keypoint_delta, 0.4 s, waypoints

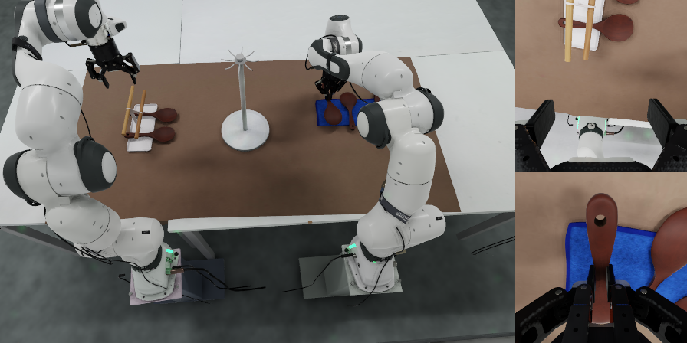R 285 1093 878, 4 97 -22, 98 0 17, 15. L -473 811 713, 3 98 -20, 98 1 18, 88. Camera 1156, -2 90 43, 100 2 0

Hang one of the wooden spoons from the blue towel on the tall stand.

R445355369492502595462502597
